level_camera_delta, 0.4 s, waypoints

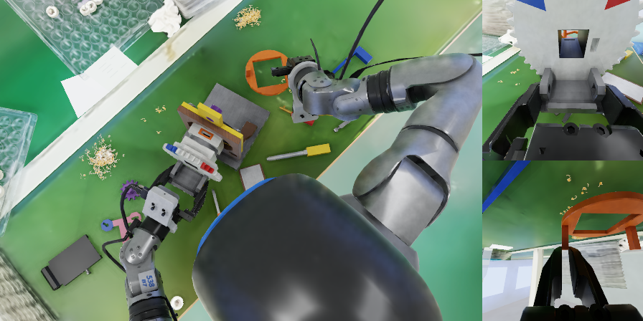R 103 686 331, -12 71 69, -98 0 -18, 8. L -98 705 103, 48 28 84, 87 0 -50, 65. Camera 765, 0 98 19, 100 0 0

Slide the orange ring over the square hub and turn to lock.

R495498493464514502492 L500500500500500500459
